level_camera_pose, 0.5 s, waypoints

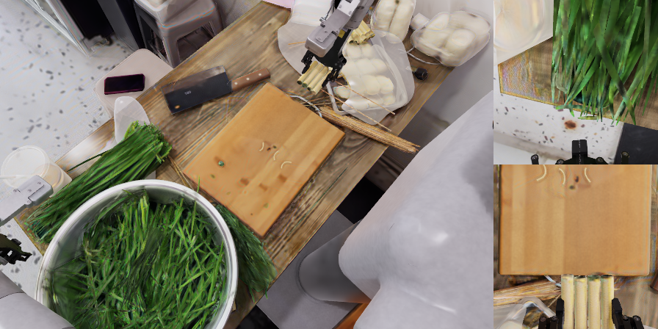R 164 616 488, -27 93 -24, -79 -7 61, 49. L -500 685 100, -23 96 17, 78 29 -56, 0. Camera 751, 0 92 38, 100 0 0
R541654372473593476421493561049 L375671275477596517578529444000

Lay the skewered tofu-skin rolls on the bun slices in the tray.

R562659398470593477427493568043
